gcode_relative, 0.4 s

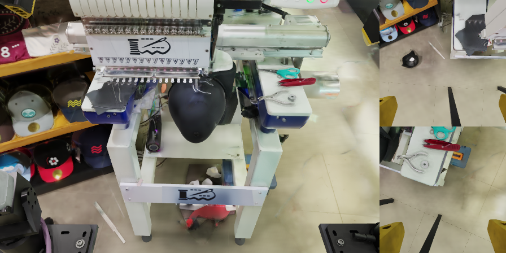R 317 -350 231, 39 20 -90, 33 -94 -7, 77. L 272 358 305, 44 1 -90, 1 -100 0, 94. Camera -193 33 510, 69 0 -72, 0 -100 0

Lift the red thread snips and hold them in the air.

T1 G91 G1 X45.5 Y8.6 Z-59.3 A2.4 B-2.9 C20.9 S60.3
